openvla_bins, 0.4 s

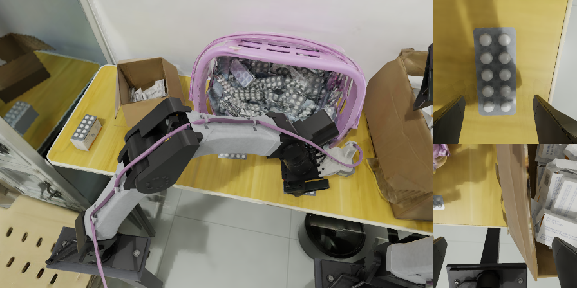R 423 -73 527, 8 9 99, 99 12 -9, 87. L 214 103 740, 51 51 69, -9 83 -55, 57. Camera 716, 0 -54 -84

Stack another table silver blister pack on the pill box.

128 128 128 128 128 128 255 128 132 135 128 127 127 165
